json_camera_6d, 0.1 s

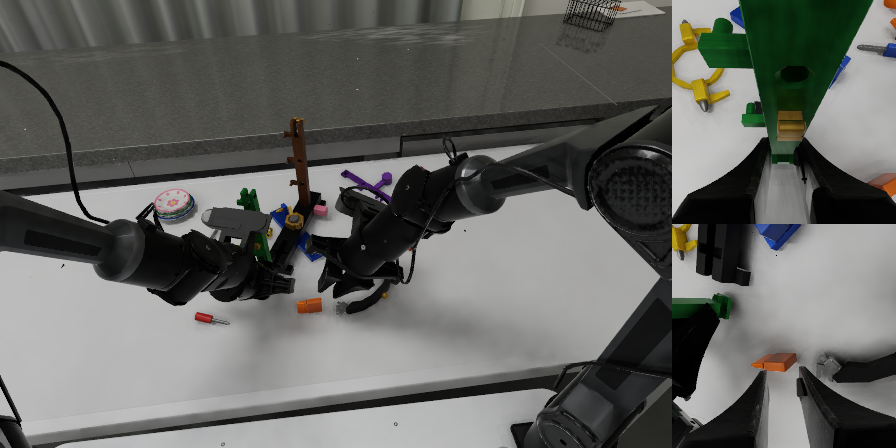R -7 90 662, -49 58 65, 87 34 36, 18. L -112 80 703, 24 7 97, 96 12 -25, 18. Camera 582, -4 -72 -70
{"right": {"position": [-0.007, 0.090, 0.662], "rotation": [0.013, -0.742, 0.671, 0.872, 0.337, 0.356], "gripper": 0.018}, "left": {"position": [-0.112, 0.080, 0.703], "rotation": [0.138, -0.990, 0.038, 0.961, 0.125, -0.248], "gripper": 0.018}}

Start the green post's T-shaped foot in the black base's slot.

{"right": {"position": [-0.005, 0.096, 0.660], "rotation": [-0.008, -0.735, 0.678, 0.876, 0.322, 0.359], "gripper": 0.018}, "left": {"position": [-0.113, 0.069, 0.703], "rotation": [0.191, -0.981, -0.020, 0.951, 0.190, -0.244], "gripper": 0.000}}
